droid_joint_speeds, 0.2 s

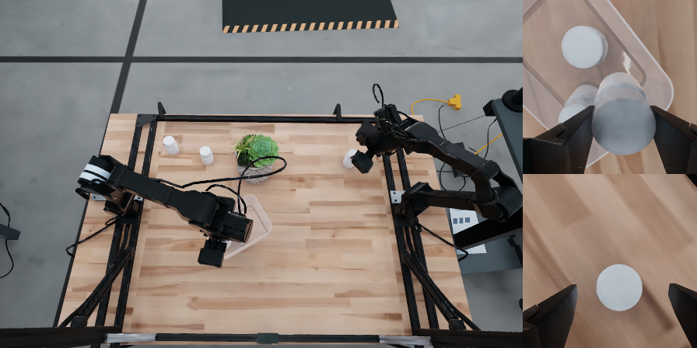R joints -55 62 38 -40 -8 -18, 187 -305 100, 27 39 -88, 82 -58 -1, 62. L joints -17 105 86 -68 1 -9, -116 132 130, -1 -8 -100, -99 17 0, 37. Camera -339 25 1046, 42 -1 -91, 1 -100 1

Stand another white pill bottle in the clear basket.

[0.01, 0.05, -0.09, 0.14, 0.01, 0.01, 0.22, -0.01, 0.02, -0.19, 0.22, 0.00, -0.01, 0.68]
